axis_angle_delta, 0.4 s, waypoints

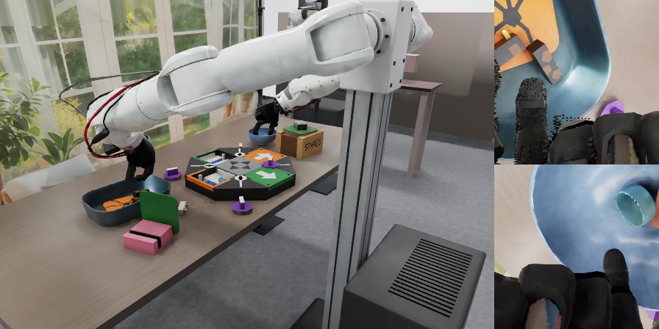R 575 -355 56, -1 0 -100, -87 -49 1, 41, tips -16 -129 197, -2 -168 194, 0 -131 118, 8 -123 102, 20 -127 101. L 528 364 104, 25 34 -91, 32 -91 -25, 25, tips -28 144 189, -13 165 183, -19 132 96, -3 134 89, 8 132 78. Camera -325 938 550, 56 -73 -38, -79 -61 0

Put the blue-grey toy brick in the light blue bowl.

right position: -1.2 4.7 4.0; rotation: -0.12 0.42 0.90 5.0; gripper: 4.4; thumb: 0.0 0.0 0.0; index: 0.0 0.0 0.0; ring: 0.0 0.0 0.0; little: 0.0 0.0 0.0
left position: -0.1 -0.1 -0.1; rotation: -0.61 0.67 0.42 0.2; gripper: 2.7; thumb: 0.1 0.1 0.0; index: 0.1 -0.1 -0.1
